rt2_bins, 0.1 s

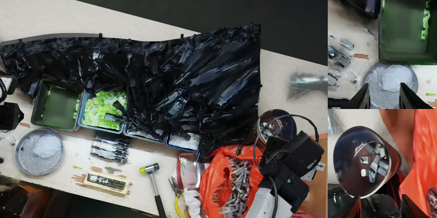R 501 -534 190, 43 -40 -81, -88 0 -47, 41. L 440 207 166, 24 -8 -97, 12 -99 11, 31. Camera 348 -131 890, 27 -8 -96, 19 -97 13

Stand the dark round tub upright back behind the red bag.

1 128 128 128 128 128 128 145 128 128 128 128 128 128 171
